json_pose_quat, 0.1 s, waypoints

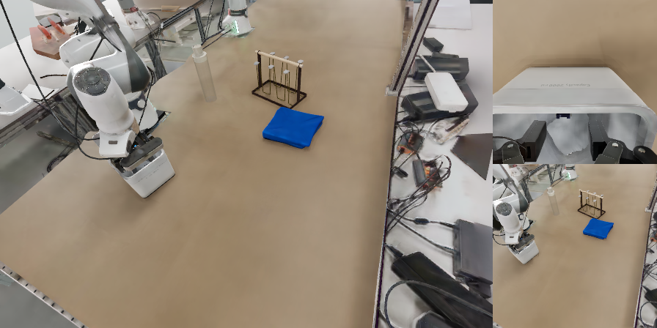R 250 -243 75, -25 8 -96, -30 -95 0, 48. Camera 844 -537 645, -35 55 -76, 90 41 -11
{"arm": {"position": [0.250, -0.243, 0.075], "rotation": [0.020, -0.979, 0.151, 0.131], "gripper": 0.048}}

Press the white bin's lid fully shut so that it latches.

{"arm": {"position": [0.254, -0.245, 0.106], "rotation": [0.020, -0.979, 0.155, 0.130], "gripper": 0.044}}
